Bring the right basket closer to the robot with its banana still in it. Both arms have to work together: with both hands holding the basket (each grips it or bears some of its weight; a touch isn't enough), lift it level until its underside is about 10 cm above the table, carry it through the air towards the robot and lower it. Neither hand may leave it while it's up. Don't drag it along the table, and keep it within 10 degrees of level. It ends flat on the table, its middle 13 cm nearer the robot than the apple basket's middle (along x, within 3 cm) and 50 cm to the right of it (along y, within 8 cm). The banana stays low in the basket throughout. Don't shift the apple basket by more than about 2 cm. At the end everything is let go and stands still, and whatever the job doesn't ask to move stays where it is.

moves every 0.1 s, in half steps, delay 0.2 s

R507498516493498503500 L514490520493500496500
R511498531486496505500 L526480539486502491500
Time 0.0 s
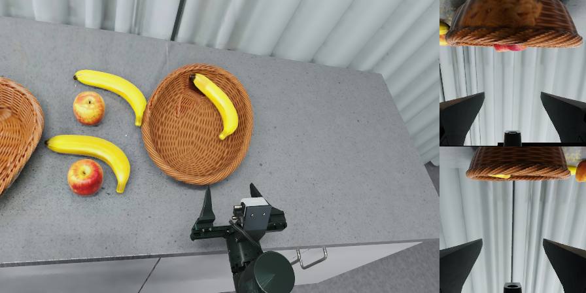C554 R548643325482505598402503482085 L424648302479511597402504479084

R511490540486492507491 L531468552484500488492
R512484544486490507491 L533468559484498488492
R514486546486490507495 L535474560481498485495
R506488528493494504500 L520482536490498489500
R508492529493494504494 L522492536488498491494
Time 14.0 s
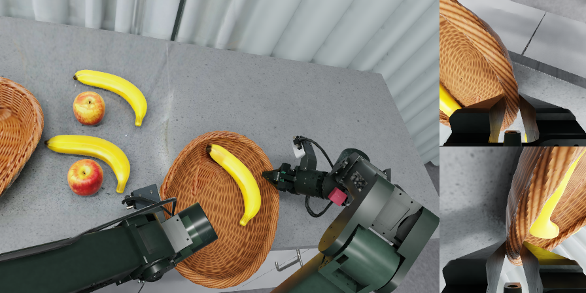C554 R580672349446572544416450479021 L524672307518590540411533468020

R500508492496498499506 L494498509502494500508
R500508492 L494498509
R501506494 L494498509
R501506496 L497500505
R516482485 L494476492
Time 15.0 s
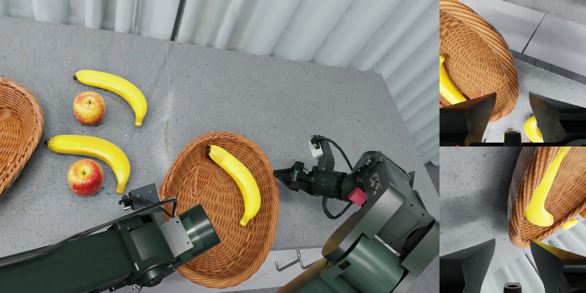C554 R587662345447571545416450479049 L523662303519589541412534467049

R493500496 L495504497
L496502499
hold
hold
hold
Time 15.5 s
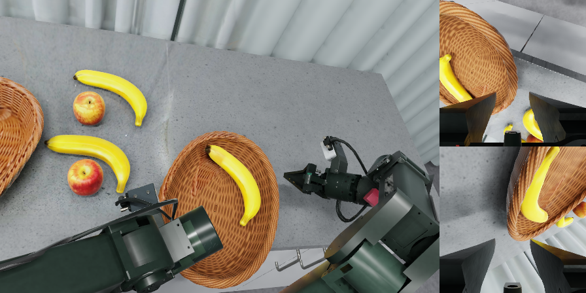C554 R589658342446571544416450478049 L522658301519590540412533467049

hold
hold
hold
hold
hold
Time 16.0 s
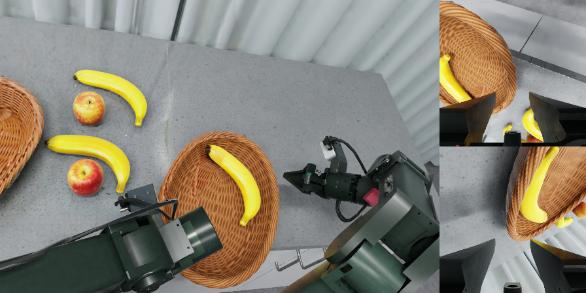C554 R588658342446571544416450478049 L521658301518590540411533467049

hold
hold
hold
hold
hold
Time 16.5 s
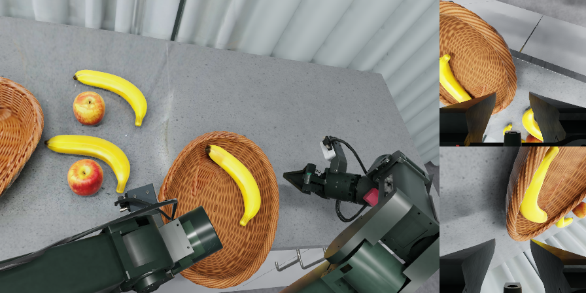C554 R588658342446571544416450478049 L521658301518590540411533467049

done
